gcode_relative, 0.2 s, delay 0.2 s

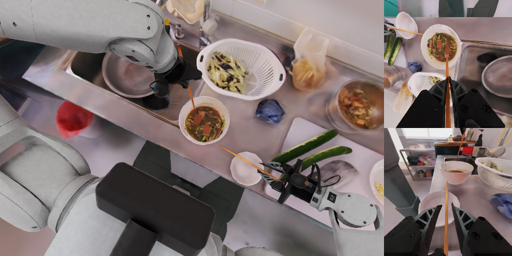R 249 -215 91, 7 86 -50, 100 -8 0, 27. L 351 107 218, 17 -29 -94, -12 94 -31, 6. Camera 116 -25 802, 21 10 -97, 45 -90 0

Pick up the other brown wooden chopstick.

T1 G91 G1 X0.8 Y4.8 Z-3.6 A0.0 B0.0 C0.0 S27.3
T2 G91 G1 X0.0 Y0.0 Z0.0 A0.0 B0.0 C0.0 S0.0
